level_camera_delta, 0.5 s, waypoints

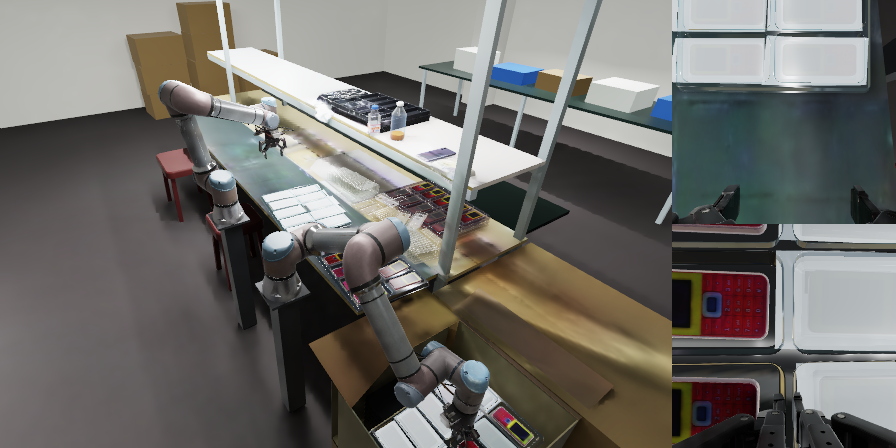R 384 1238 662, 1 100 0, -53 0 85, 9. L -345 876 2000, 0 100 0, -90 0 -44, 87. Camera 1048, 0 55 83, 100 0 0

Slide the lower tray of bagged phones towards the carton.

R497498502500500500492 L500500500500500500499
